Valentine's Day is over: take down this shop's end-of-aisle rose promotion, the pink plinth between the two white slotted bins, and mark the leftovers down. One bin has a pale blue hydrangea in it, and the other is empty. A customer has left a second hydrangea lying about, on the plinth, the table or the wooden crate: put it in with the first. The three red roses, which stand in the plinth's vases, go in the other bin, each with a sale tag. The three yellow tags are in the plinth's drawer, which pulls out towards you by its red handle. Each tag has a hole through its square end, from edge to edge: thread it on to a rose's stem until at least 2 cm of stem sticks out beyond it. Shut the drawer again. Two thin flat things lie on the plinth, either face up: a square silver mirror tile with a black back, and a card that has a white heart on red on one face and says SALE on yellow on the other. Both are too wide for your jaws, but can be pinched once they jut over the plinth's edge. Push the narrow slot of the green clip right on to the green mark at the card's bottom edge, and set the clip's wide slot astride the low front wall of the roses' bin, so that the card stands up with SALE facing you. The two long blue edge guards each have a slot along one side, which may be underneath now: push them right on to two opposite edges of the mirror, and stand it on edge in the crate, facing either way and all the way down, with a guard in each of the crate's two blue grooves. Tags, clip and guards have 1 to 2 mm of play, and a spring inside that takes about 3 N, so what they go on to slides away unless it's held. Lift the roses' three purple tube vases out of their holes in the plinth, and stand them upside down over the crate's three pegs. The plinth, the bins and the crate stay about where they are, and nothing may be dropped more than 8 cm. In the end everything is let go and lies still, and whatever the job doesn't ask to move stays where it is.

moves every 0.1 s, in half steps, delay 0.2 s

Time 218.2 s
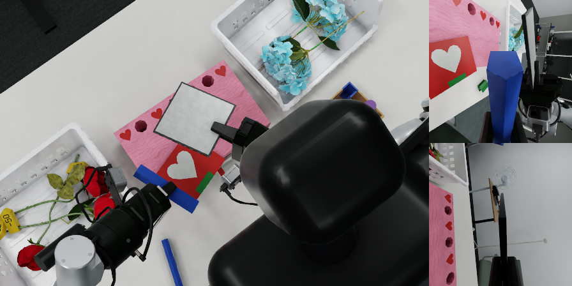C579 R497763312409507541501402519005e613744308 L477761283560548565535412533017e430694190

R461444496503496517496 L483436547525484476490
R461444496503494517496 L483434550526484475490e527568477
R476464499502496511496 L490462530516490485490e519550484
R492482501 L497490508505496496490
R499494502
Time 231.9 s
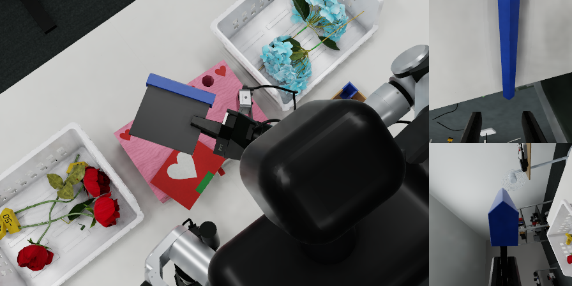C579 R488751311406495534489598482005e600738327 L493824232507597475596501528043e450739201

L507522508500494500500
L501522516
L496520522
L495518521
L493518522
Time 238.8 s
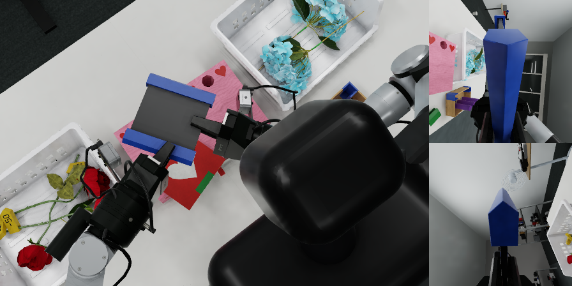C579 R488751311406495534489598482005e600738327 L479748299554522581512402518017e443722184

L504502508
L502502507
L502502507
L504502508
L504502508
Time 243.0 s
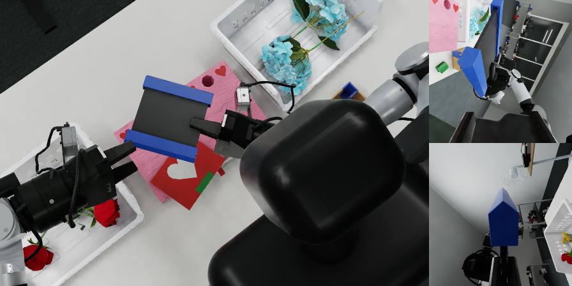C579 R487749309404494526491599493005e603736328 L464732291582529549510408538062e431710199

R508498486534478490496e530476510
R512504484538476488496e533474509
R517510483541474488496e533472509
R523518482546472484496e535468510
R530524482552472483496e535464510
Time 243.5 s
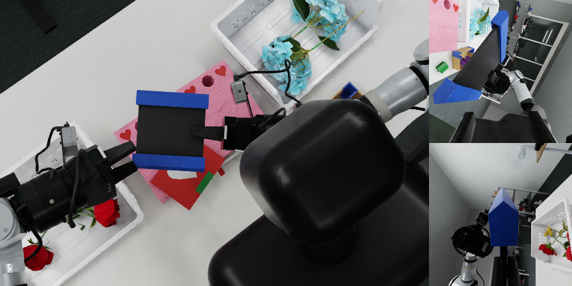C579 R489749304400497502498597525005e609730330 L464732291582529549510408538062e431710199

R537532483552470483496e535462510
R545542486553466479496e534460508
R553550492557464477496e534456508
R563556499557464477496e532454506
R572562506556464474496e531452505
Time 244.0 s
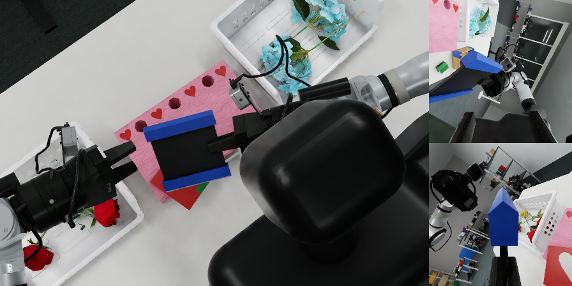C579 R499758299405519475497572569005e617720333 L464732291582529549510408538062e431710199

R581566517558462471496e530454502
R592566523554462467496e529452501
R598564535553462465496e525450503
R602556543550462465496e520450503
R607550554548462465496e519450501
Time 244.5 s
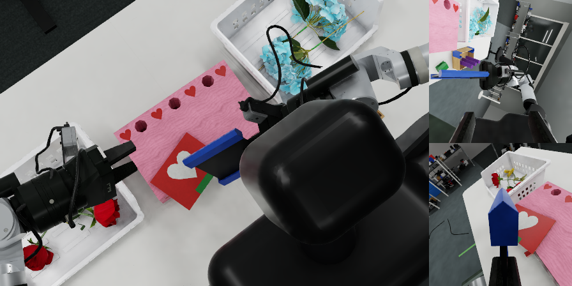C579 R521775303428559464480531593005e624709334 L464732291582529549510408538062e431710199

R609542560544464463496e516452502
R609532565542466464496e513452502
R605520567539468464496e512454501
R602512567536470464496e508458499
R593502566530474465496e507462500
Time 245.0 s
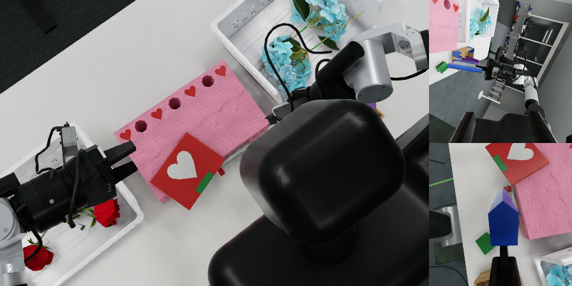C579 R548785318463590477453504588005e628697335 L464732291582529549510408538062e431710199

R585496560525478469496e506466499
R573490553523480472496e504468498
R564488544519484474496e503472500
R549486538514488481496e501478498
R535488530511492485496e501484498
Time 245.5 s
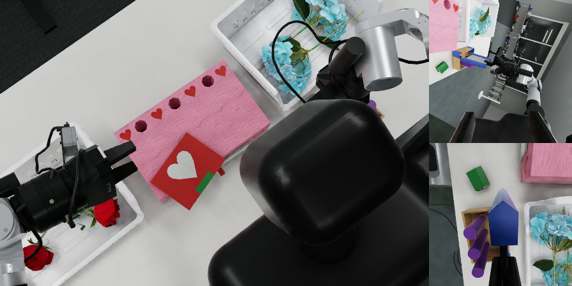C579 R569784333492600494435499576005e629689334 L464732291582529549510408538062e431710199

R524494515506496492496e501490498
R511498505e501494498
R507500500
R506500499
hold
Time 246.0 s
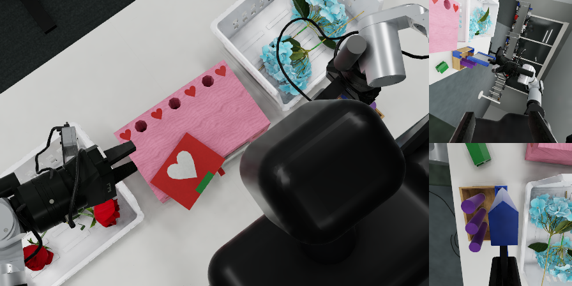C579 R573783337498600499432499573005e629687334 L464732291582529549510408538062e431710199

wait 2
R503508500
R502516501
R503522500
R504522498498502499496
R506522499
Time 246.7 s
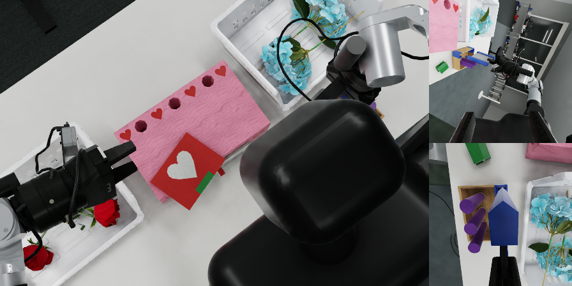C579 R573785337498600500432499573005e629689334 L464732291582529549510408538062e431710199

R504520501
R503520500
R503522500498502499496
R506522499
R504522501
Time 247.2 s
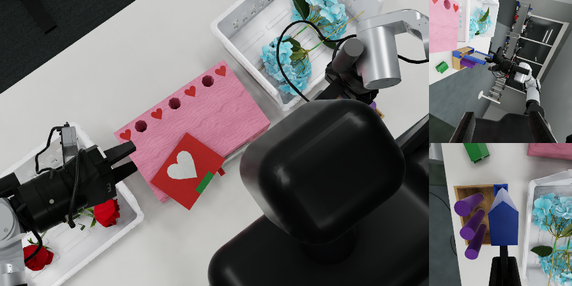C579 R574790338498600499433500574005e629693334 L464732291582529549510408538062e431710199

R503518500
R501514498
R501512498
R501510498
R501510498
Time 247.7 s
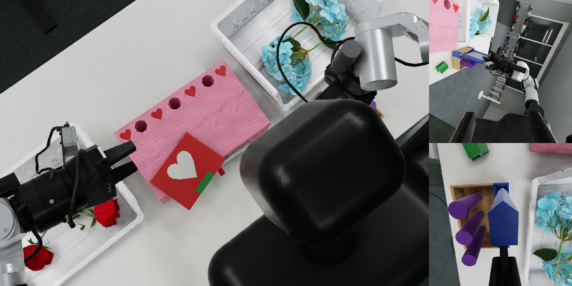C579 R574794338499600499433500574005e629697333 L464732291582529549510408538062e431710199

R501510498
R501510498
R501510498
R501510498
R501508498
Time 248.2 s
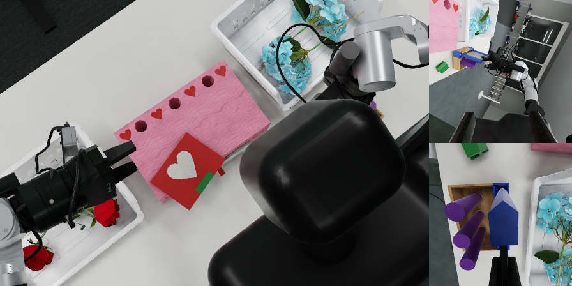C579 R574796338499600499433500574005e629699333 L464732291582529549510408538062e431710199

R501508498
R501514498
R501520498
R501522498
R501520498
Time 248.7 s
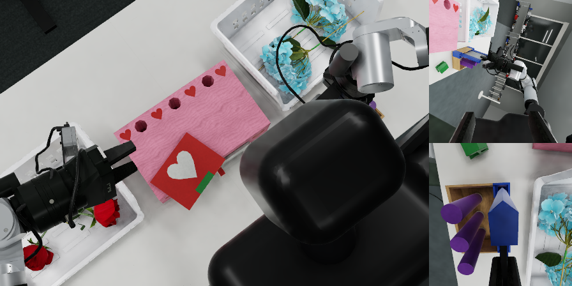C579 R574799338499600499433500574005e629701333 L464732291582529549510408538062e431710199

R500518500
R500516500
R500514497
R500512497
R500512500
